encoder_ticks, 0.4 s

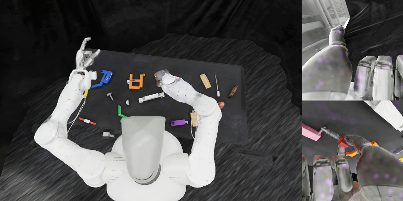R joints 82 -18 -29 61 -75 0 -15, 562 -55 52, 0 11 -99, -100 -9 -1, 8, tips -38 -88 193, -39 -102 194, -24 -78 98, -3 -82 92, 18 -87 80. L joints 68 -62 14 80 -13 -17 18, 630 296 384, 60 -79 15, 80 57 -19, 95, tips -58 42 199, -60 154 197, -25 75 101, -5 78 96, 15 80 86. Camera 42 -27 1288, 30 1 -96, 2 -100 -1
2983,1847,1720,2741,1190,2046,1876,8,-38,-88,193,-39,-102,194,-24,-78,98,-3,-82,92,18,-87,80,2820,1345,2211,2960,1895,1850,2248,95,-58,42,199,-60,154,197,-25,75,101,-5,78,96,15,80,86

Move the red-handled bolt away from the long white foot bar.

2992,1799,1710,2795,1179,2027,1865,0,-39,-88,193,-39,-102,194,-24,-78,98,-3,-82,92,18,-87,80,2820,1345,2211,2960,1895,1850,2248,95,-58,42,199,-60,154,197,-25,75,101,-5,78,96,15,81,86
